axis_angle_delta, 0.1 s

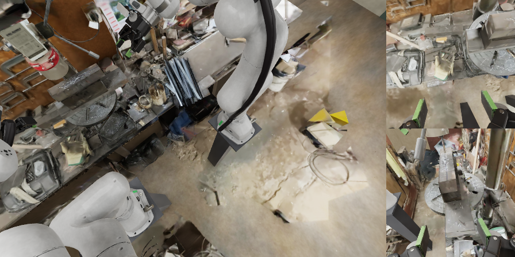R 501 -69 523, -4 91 -42, 100 1 -8, 80. L 351 405 588, 48 1 -88, -3 -100 -3, 88. Camera -186 79 1179, 27 -22 -94, -64 -77 0

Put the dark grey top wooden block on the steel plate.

right position: 0.3 6.0 0.5; rotation: 0.52 -0.80 0.30 5.1; gripper: 8.0
